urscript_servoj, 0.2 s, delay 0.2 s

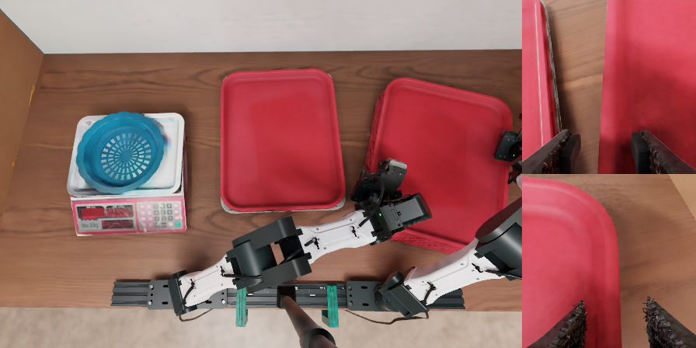R joints -46 114 72 0 -18 -27, 400 -597 111, 70 -31 -64, -27 -95 17, 33. L joints -72 132 99 -21 -48 -34, 299 -221 106, 84 -12 -54, -25 -95 -18, 31. Camera 32 45 916, 31 2 -95, 1 -100 -2
servoj([-0.8015, 1.9927, 1.2630, 0.0052, -0.3057, -0.4735]) # right
rq_move(162) # right
servoj([-1.2574, 2.3046, 1.7251, -0.3738, -0.8374, -0.5979]) # left
rq_move(167) # left

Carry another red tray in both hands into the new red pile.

servoj([-0.7978, 1.9428, 1.3365, -0.1207, -0.3086, -0.4692]) # right
servoj([-1.2636, 2.2710, 1.8101, -0.4929, -0.8450, -0.6073]) # left
rq_move(151) # left
